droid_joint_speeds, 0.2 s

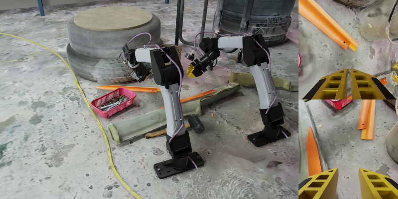R joints 5 127 107 -55 -48 -59, 462 -65 124, 10 76 -65, 95 -26 -15, 30. L joints 5 112 92 -40 31 -20, 484 187 149, 47 -47 -74, 12 -80 59, 4. Camera -586 593 788, 77 -31 -56, -37 -93 0

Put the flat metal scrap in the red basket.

[-0.37, 0.09, 0.29, -0.31, 0.47, 0.24, 0.78, 0.24, 0.90, 1.62, -1.27, -0.49, 0.45, 1.00]
